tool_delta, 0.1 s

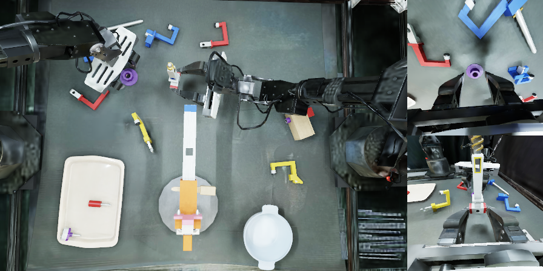R -31 634 174, -95 27 18, 18 -1 98, 39. L -164 679 200, 2 100 2, 51 -3 86, 50. Camera 699, 5 100 7, 100 -5 0

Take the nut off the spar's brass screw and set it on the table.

R500500500500500500461 L500500485501500501499
